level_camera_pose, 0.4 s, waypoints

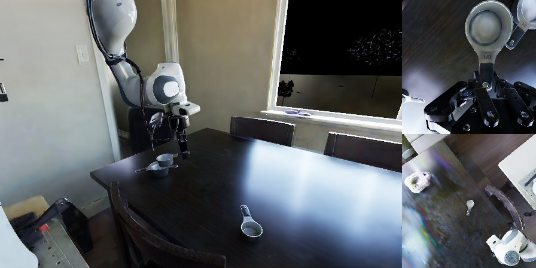R -70 333 705, 12 99 0, -14 1 99, 23. Camera 478, 0 33 94, 100 1 0
R483583426512599500486501599023

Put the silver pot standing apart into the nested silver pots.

R473587445517599502463505593000
